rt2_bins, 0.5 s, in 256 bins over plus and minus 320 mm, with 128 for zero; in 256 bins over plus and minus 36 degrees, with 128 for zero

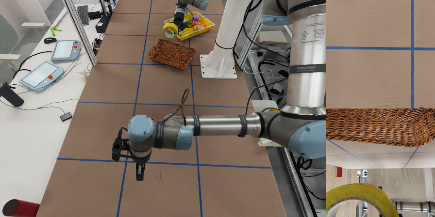R 329 -97 232, 12 98 -18, -99 13 0, 22. L 490 881 230, 9 7 -99, 2 -100 -7, 88. Camera 384 1102 988, 2 -57 -82, -100 -3 -1

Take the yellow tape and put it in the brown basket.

0 128 128 128 128 128 128 255 129 87 117 87 153 94 0
